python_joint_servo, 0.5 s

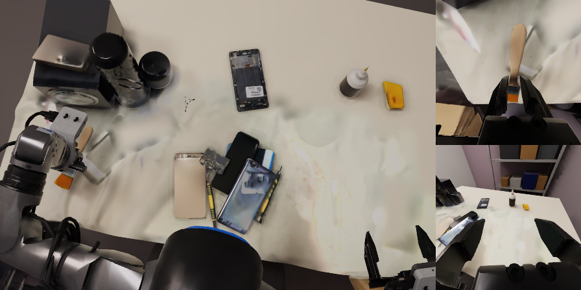R joints 12 -15 -73 -40 24 49 79, 163 -280 197, 90 34 -26, 34 -94 -4, 82. L joints -14 80 6 -2 -69 93 -1, 179 329 58, 5 3 -100, -8 -100 -3, 19. Camera 102 9 965, 18 4 -98, 23 -97 0
right.servo_j([0.216, -0.262, -1.271, -0.698, 0.414, 0.848, 1.380])
right.gripper.move(0.082)
left.servo_j([-0.236, 1.392, 0.101, -0.027, -1.206, 1.627, -0.023])
left.gripper.move(0.019)

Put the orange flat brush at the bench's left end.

left.servo_j([-0.216, 1.338, -0.091, 0.128, -1.189, 1.370, 0.020])
left.gripper.move(0.000)
